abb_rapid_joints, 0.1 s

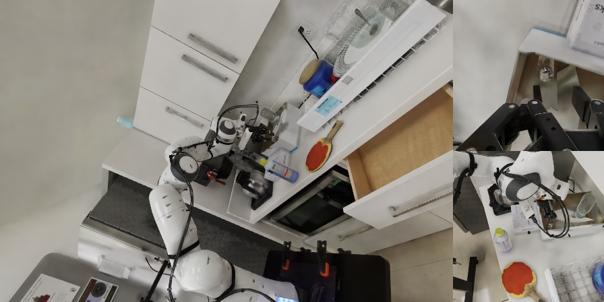R joints 8 42 11 -80 -22 131 9, 754 190 151, 21 -9 -97, -29 95 -15, 39. Camera 0 -766 542, 49 86 -16, 30 -34 -89
MoveAbsJ [7.9,42.0,10.9,-80.0,-21.8,130.9,9.1], vmax, fine, tool0;
g_MoveTo 39.4;

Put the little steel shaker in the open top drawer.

MoveAbsJ [9.0,44.7,10.0,-75.7,-22.9,127.7,8.5], vmax, fine, tool0;
g_MoveTo 40.1;
